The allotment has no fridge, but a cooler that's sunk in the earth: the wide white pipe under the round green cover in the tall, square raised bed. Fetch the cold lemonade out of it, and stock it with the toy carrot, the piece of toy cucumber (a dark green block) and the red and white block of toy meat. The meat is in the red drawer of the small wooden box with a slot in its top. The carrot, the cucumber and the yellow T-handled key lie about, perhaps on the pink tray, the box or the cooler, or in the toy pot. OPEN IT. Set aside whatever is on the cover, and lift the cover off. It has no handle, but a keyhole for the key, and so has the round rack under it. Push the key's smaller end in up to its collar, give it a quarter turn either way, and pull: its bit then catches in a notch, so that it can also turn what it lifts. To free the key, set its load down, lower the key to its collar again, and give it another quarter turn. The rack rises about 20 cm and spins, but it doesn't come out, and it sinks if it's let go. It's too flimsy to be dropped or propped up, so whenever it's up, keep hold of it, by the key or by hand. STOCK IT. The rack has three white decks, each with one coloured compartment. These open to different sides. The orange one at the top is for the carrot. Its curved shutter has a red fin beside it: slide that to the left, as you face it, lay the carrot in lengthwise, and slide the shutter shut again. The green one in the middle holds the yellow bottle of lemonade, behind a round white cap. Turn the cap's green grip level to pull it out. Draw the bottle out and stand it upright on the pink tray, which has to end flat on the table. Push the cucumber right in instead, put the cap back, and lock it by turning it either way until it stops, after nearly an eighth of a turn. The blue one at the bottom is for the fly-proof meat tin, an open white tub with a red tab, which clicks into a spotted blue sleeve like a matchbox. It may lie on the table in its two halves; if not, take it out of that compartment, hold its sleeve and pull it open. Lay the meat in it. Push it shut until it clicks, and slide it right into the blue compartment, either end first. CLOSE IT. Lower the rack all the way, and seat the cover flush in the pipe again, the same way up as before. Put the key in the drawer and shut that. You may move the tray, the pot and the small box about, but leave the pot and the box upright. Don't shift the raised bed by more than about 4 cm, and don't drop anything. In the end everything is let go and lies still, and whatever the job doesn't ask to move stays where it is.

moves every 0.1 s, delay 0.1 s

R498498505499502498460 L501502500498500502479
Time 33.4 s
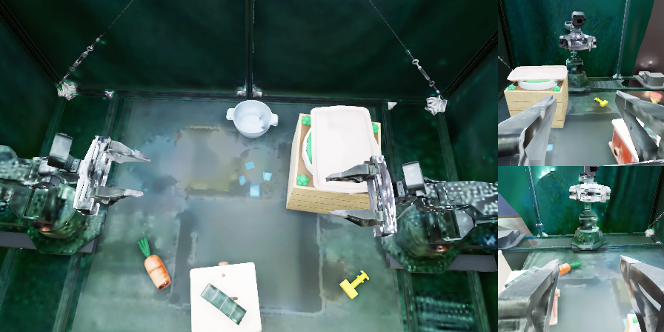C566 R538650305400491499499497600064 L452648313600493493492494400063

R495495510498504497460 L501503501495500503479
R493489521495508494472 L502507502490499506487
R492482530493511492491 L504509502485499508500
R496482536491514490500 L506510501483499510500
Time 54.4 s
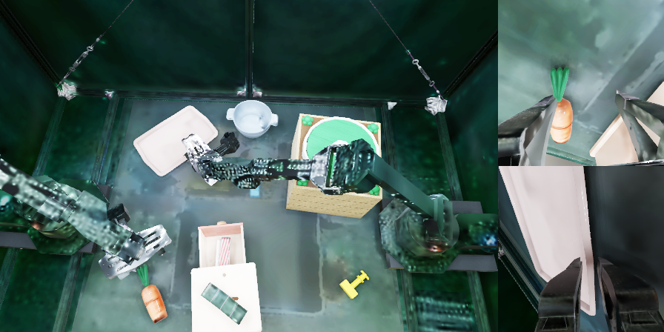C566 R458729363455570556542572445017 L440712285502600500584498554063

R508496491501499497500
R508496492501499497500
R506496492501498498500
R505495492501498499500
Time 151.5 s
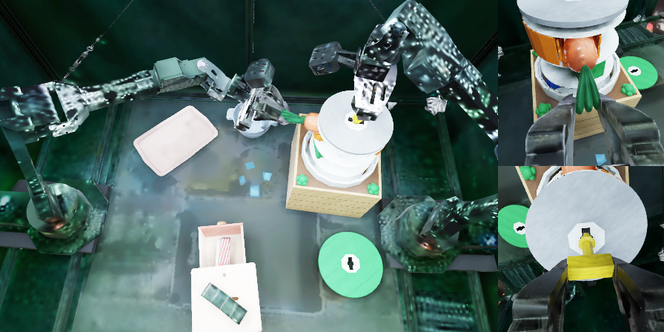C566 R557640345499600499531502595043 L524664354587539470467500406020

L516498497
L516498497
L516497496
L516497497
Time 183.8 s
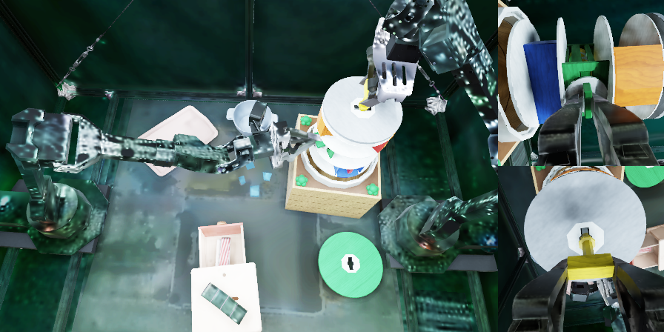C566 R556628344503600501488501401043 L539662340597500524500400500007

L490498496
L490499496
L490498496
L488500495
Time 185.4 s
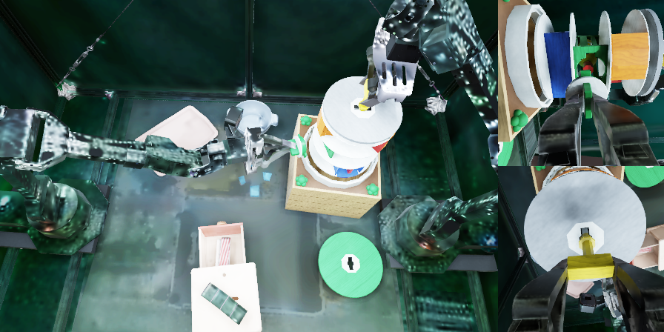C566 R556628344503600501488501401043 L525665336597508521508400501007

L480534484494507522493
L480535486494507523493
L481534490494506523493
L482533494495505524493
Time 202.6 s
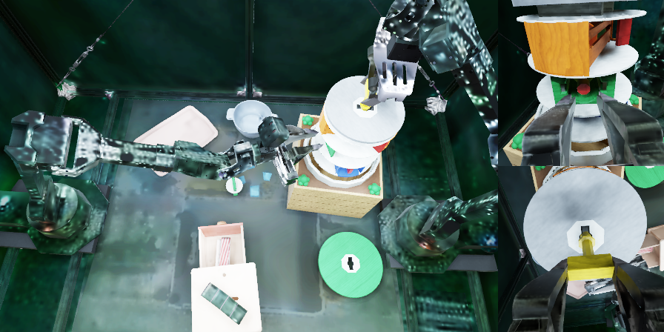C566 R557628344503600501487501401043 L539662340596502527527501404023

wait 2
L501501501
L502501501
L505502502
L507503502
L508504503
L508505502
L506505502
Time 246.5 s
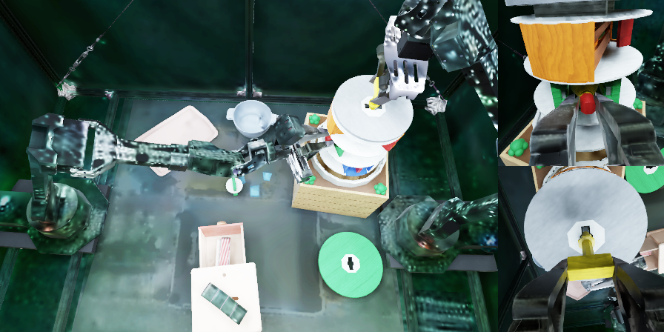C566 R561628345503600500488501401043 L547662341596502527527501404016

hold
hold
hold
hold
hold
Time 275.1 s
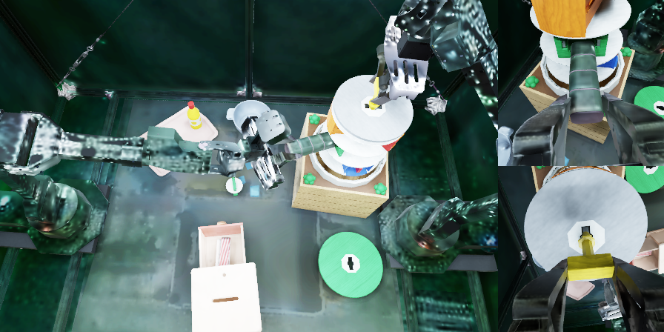C566 R561628345503600500488501401042 L527662334586542529531502405032

L502500503
L502500502
hold
hold
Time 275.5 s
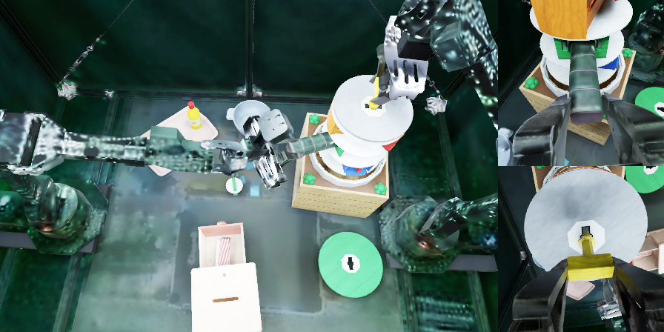C566 R561628345503600500488501401042 L528662335586542529531502405032

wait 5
L501501500499500501490
L502499500
L503501501
L503499502
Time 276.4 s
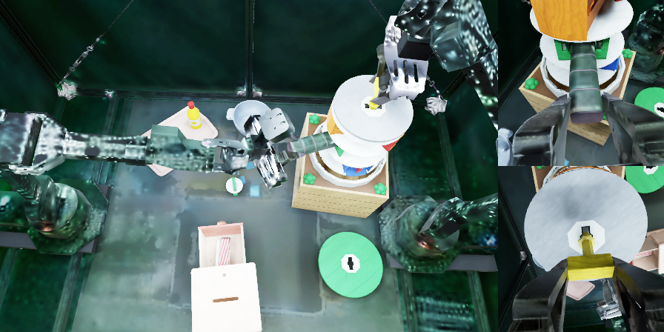C566 R561628345503600500488501401042 L529662335586543529531501405033

L503500501
L504500501
L504501502
L504500502
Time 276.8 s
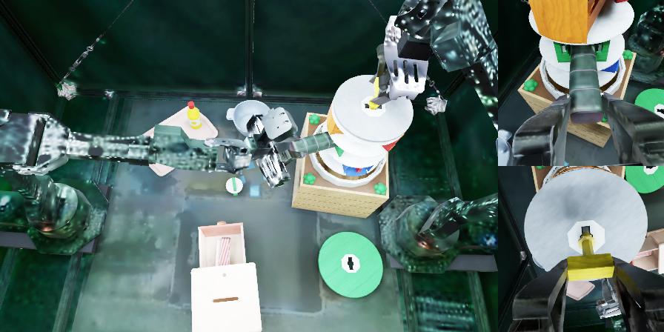C566 R561628345503600500488501401042 L530662335586543529531501405033

L503501501
L502501502500500501490
L502500501
hold
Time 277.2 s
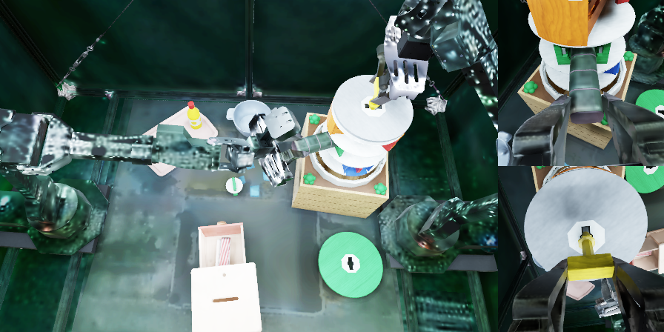C566 R561628345503600500488501401042 L531662336586543529531501405033

hold
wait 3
L501501500
L502501500
L505500501
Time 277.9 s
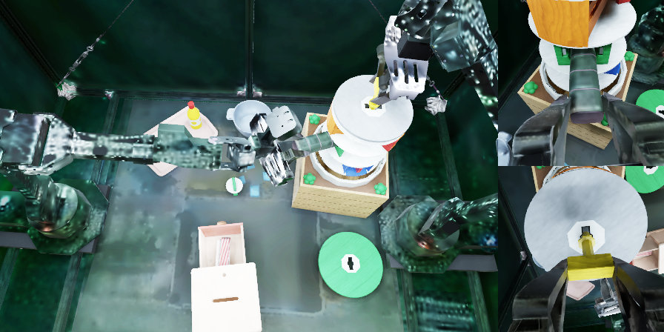C566 R561628345503600500488501401042 L531662336585544529531501405033

L508499502
L510499502
L510500502
L510499502
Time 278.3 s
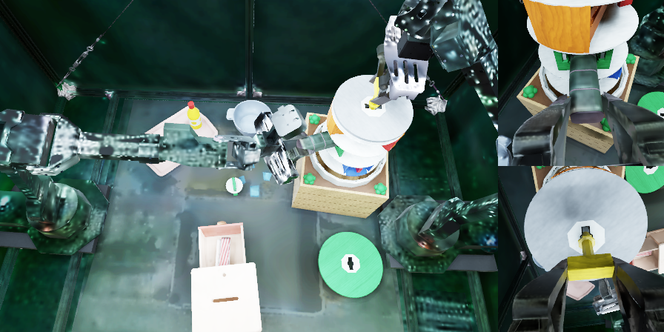C566 R561628345503600500488501401042 L534662337585544529531502405033

L510498502
L510499502
L510500502
L510499502
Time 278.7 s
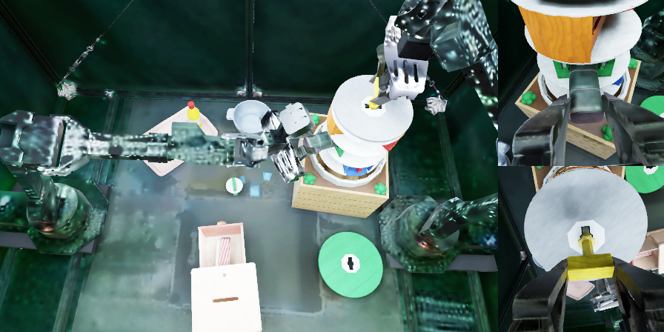C566 R561628345503600500488501401042 L538662338585544529531502405033

L510499502
L510499502
L510499502
L507499501
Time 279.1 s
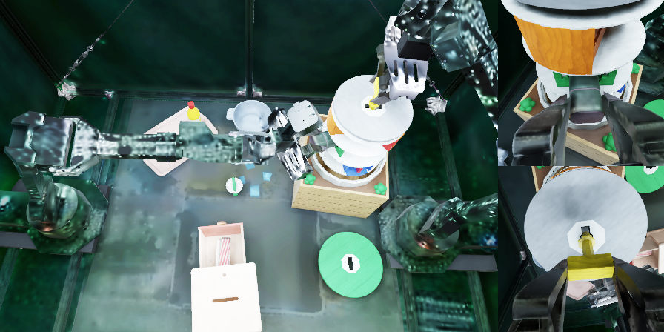C566 R561628345503600500488501401042 L541662339585544529531502405033

L506499500
L506499501
L505498499
L505499500
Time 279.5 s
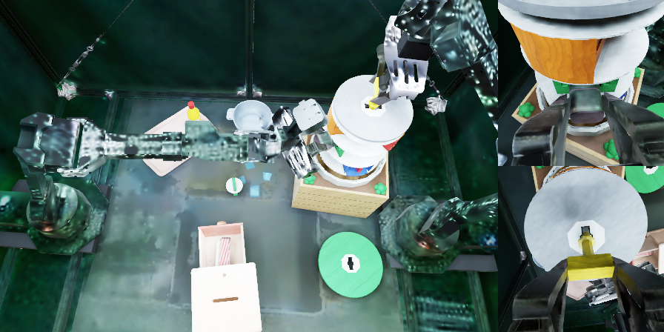C566 R561628345503600500488501401042 L543662340585544529532502405033

L506499501
L505499499
L503499500
L502499498
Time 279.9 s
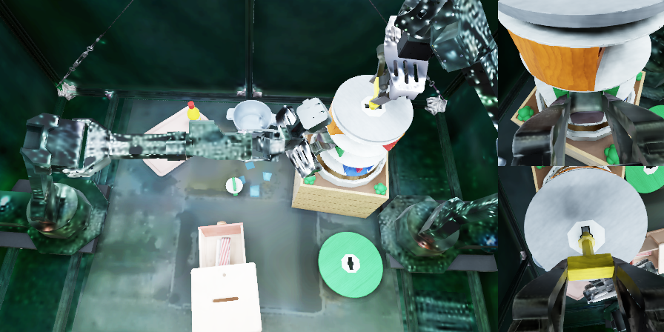C566 R561628345503600500488501401042 L545662340585544529532502405033

L501498498
hold
L501498498
L500499498
L500498498
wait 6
L500499499500500500516
L500499500501500499516
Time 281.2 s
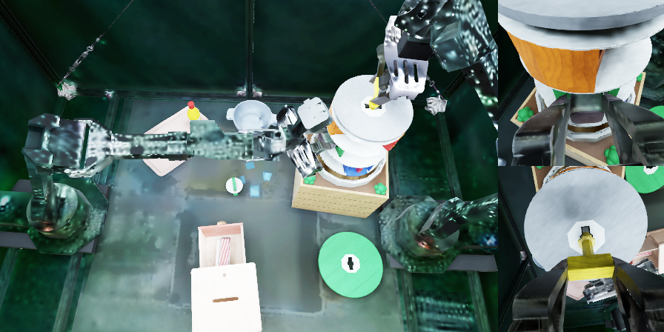C566 R561628345503600500488501401042 L545662340585544529532501405033

L500500500500500500514
hold
hold
hold
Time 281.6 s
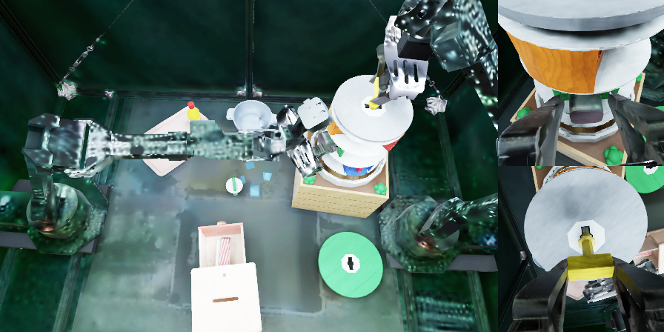C566 R561628345503600500488501401042 L546662340585543529532501405047

hold
L495499498
L491499497
L482498494
L475494491
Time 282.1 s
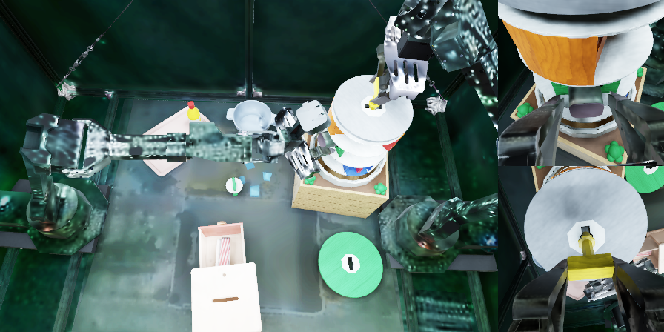C566 R561628345503600500488501401042 L544664340584545529532502405047

L477493492
L481494494
L489495497
L494495499
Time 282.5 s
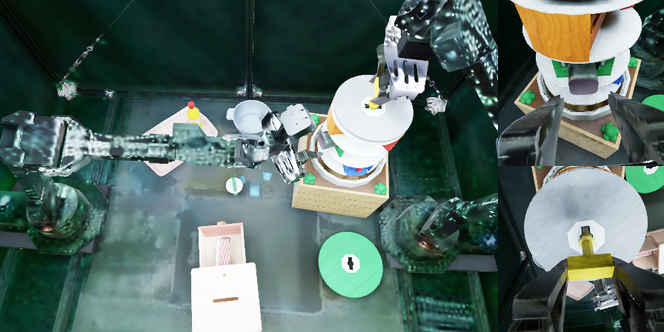C566 R561628345503600500488501401042 L537662337585544529531502405047

L495501500498497500483
L493504501496495501483
L487510501493491503490
L484515500490489505500
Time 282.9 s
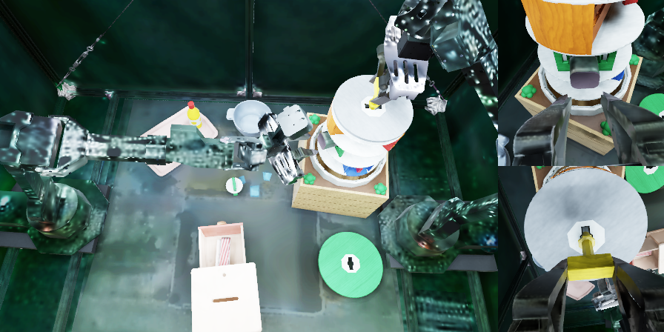C566 R561628345503600500488501401042 L535664337583546531535500406031

L480519501488486506500
L478521501486484507500
L478522502486484507500
L478523501486484507500
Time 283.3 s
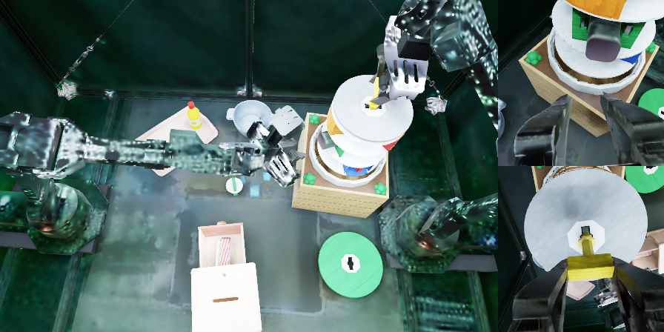C566 R561628345503600500488501401042 L529671338573557537551491414031

L478524500486484508500
L477525501486483508500
L478527501485483508500
L479528501485484508500
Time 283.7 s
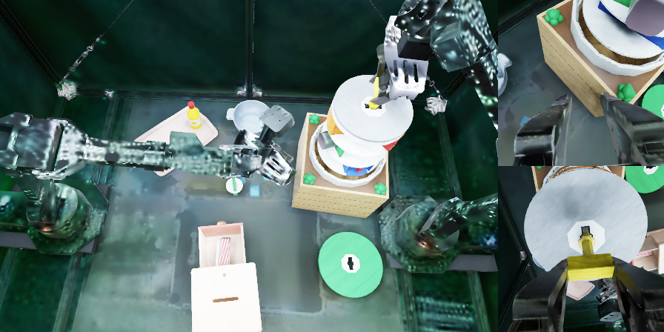C566 R561628345503600500488501401042 L522678338560570540568483428031

L479530501486484509500
L479530502486483509500
L478530505486483509500
L479529507486483509500
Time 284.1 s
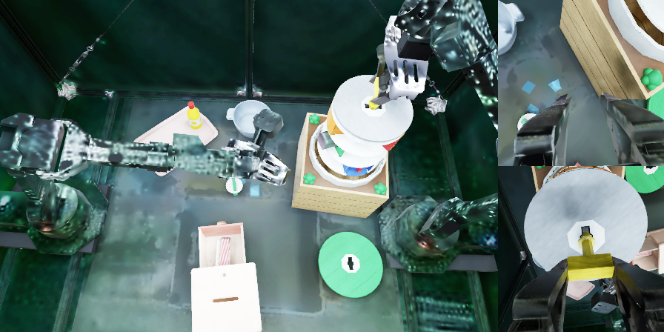C566 R561628345503600500488501401042 L515687337545581536581480445031

L479528506486482508500
L479528505486482508500
L479529504485483509500
L479530505485483509500
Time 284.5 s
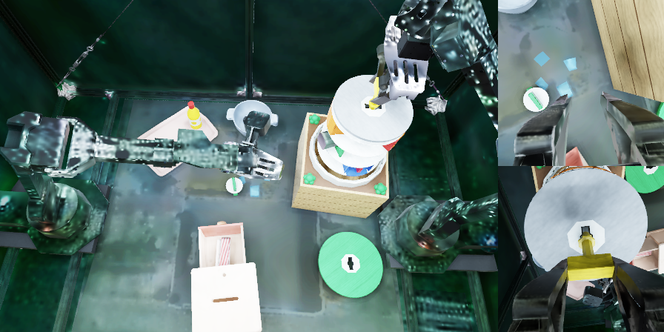C566 R561628345503600500488501401042 L508695338530591529592481465031

L478529506486482509500
L478528504486482509500
L477529504486483509500
L479527504487485508500
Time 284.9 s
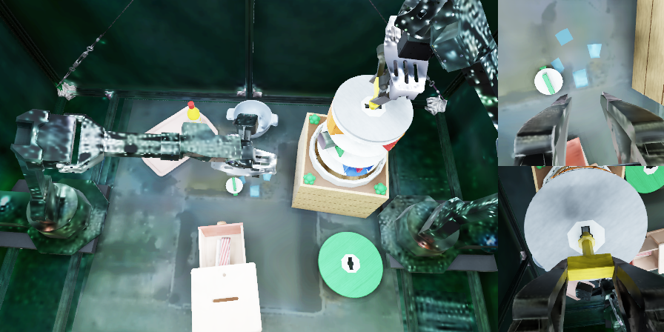C566 R561628345503600500488501401042 L502703338517597518598486487031

L482523504490487507500
L484519503492489506500
L485519501493491506500
L487517503494492506500
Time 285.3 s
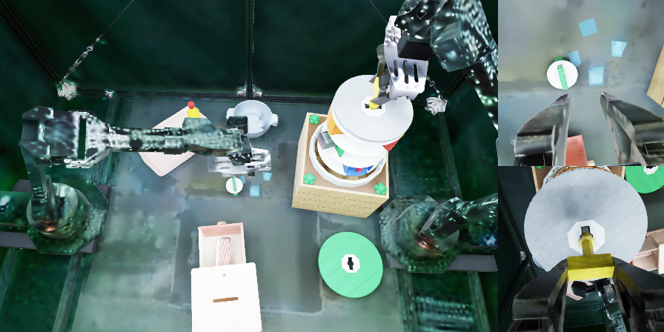C566 R561628345503600500488501401042 L497708339509599509600491501031

L488516503494493505500
L489514503495493505500
L491511503496495504500
L491512502496495504500
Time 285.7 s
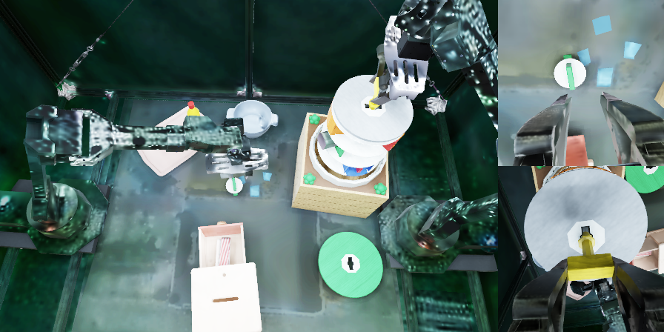C566 R561628345503600500488501401042 L495711339505600504600495507031

L490512503496494504500
L490512503496494504500
L491510503498496503500
L493509502498497503500
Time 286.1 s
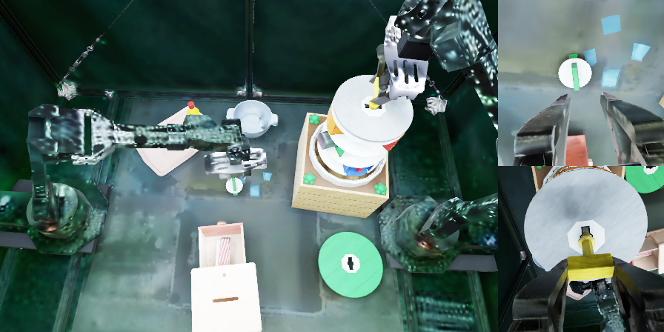C566 R561628345503600500488501401042 L494713339503600501599497511031

L495507503499497502500
L495506503499497502500
L495506503499498502500
L495506504499498502500
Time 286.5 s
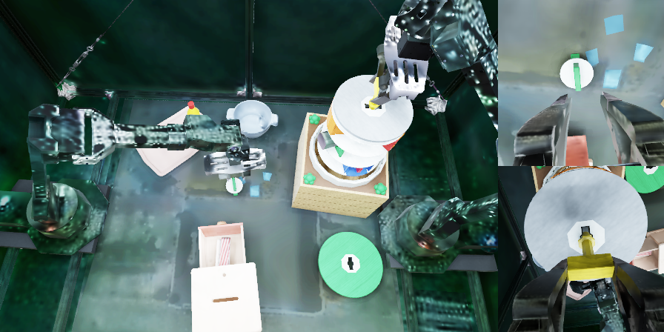C566 R561628345503600500488501401042 L493714339503600500599498512031

L496505503
L497503501
L498502500
hold
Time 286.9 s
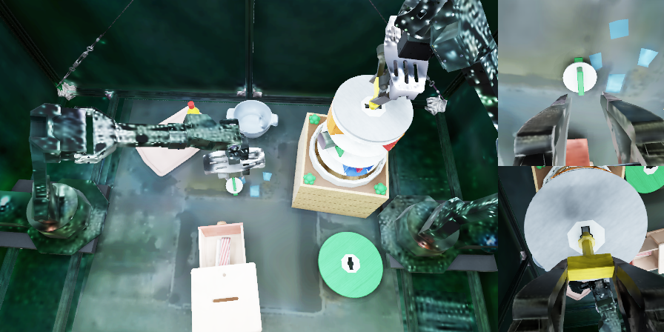C566 R561628345503600500488501401042 L492715339501600499599499513031

hold
L499504499
L498510500
L498515499
L498516499500501501500
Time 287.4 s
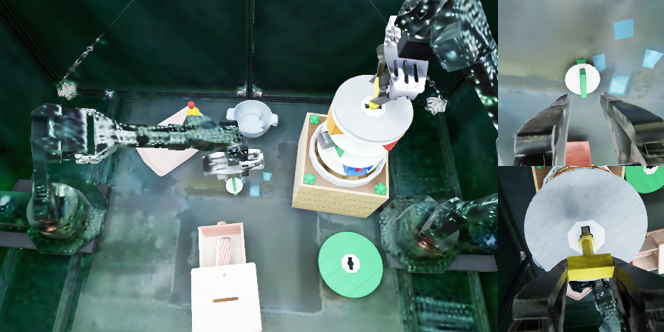C566 R561628345503600500488501401042 L491717339500600499599500513031

L499515500
L500509500
L500508501
L500508501
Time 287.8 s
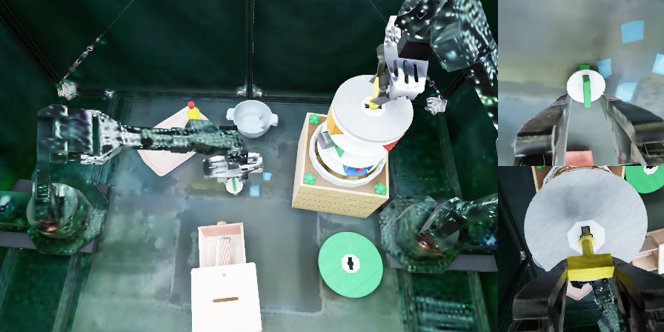C566 R561628345503600500488501401042 L491722339499600499599501513031

L500508500
L500508500
L500508500
L500507501
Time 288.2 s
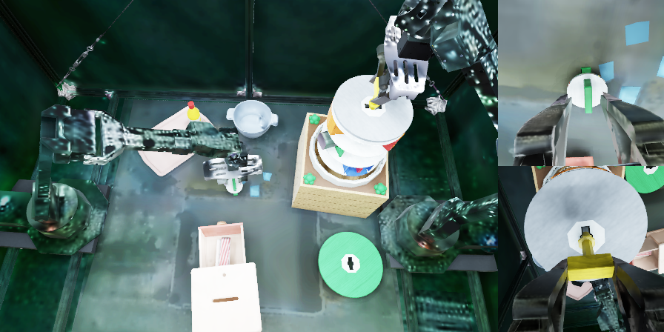C566 R561628345503600500488501401042 L491724339499600499599501513031

L500505500
hold
hold
hold
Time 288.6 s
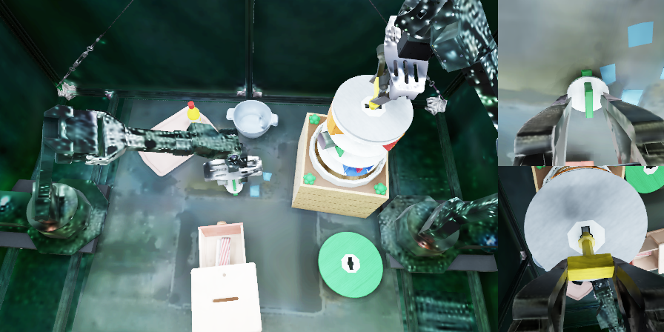C566 R561628345503600500488501401042 L491726339499600499599501513031

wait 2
L500500500500501500469
L501499500500501500469
L501500500500501500483
L500500501500501500493
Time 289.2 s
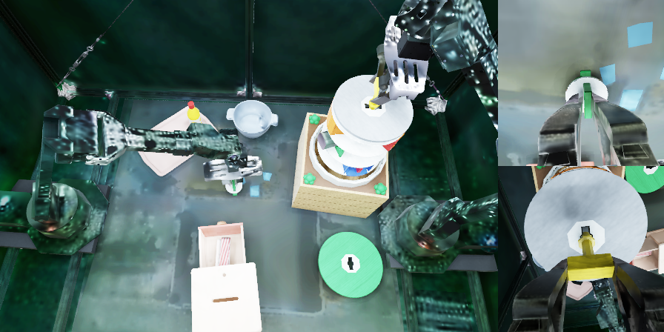C566 R561628345503600500488501401042 L491726339499600499599501513007

L500500500500500500493
L501500500500500500493
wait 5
L500494500
L500489500
L501480497500501498493
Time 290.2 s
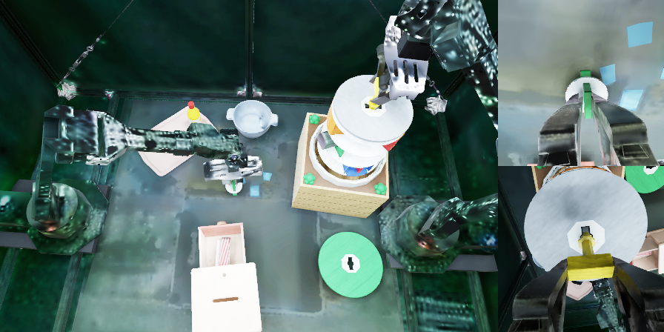C566 R561628345503600500488501401042 L491726339499600499599501512007

L504470496499501495493
L510467488497503489493
L513469481496505485493
L515473476495505481493
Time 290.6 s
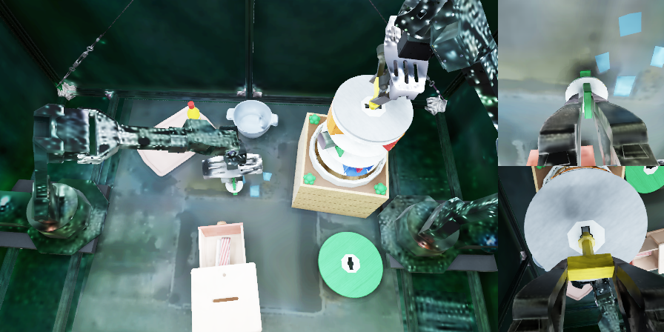C566 R561628345503600500488501401042 L492720337504600496599496510007

L517474472495505479493
L519473472496505477493
L521472474497505477493
L522469477498503476493
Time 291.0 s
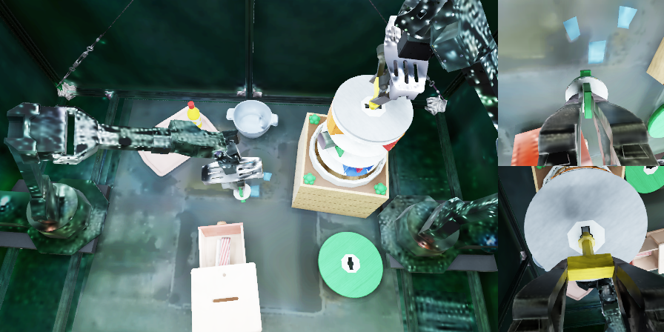C566 R561628345503600500488501401042 L497713329527596489596474505007

L522468480498502476493
L522465483499501476493
L523463486500500476493
L523461489502498476493
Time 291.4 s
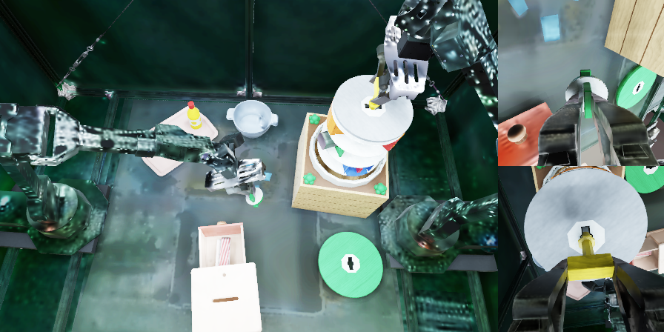C566 R561628345503600500488501401042 L505704323551585485586449503007

L523460491502497477493
L523459496503496477493
L523457499504495477493
L522457503505494477493
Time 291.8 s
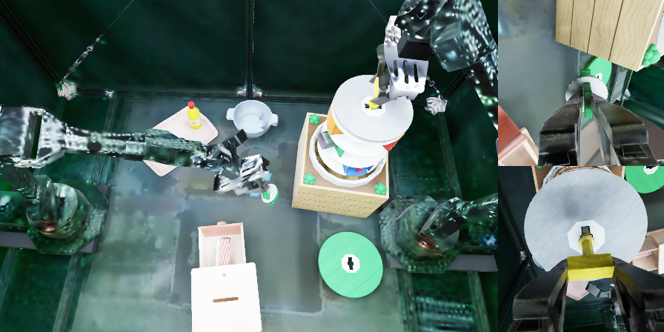C566 R561628345503600500488501401042 L513692322572568489569428505007

L522456506505493478493
L521457511506490479493
L520457513506489480493
L520454517507488480493
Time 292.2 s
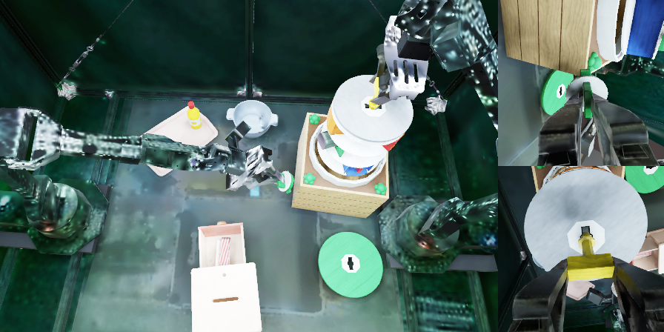C566 R561628345503600500488501401042 L521680325587549500549413507007

L521454519507487481493
L520459521506485483493
L518466523505484486493
L513476518503487489493
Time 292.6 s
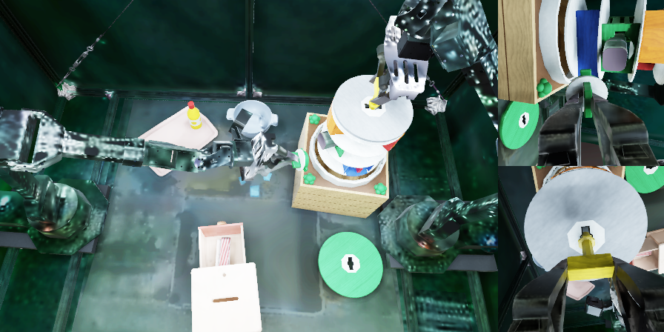C566 R561628345503600500488501401042 L528667332594529518529404505007

L510481513503491492493
L506487506502495495493
L503491501502498498493
L502494497
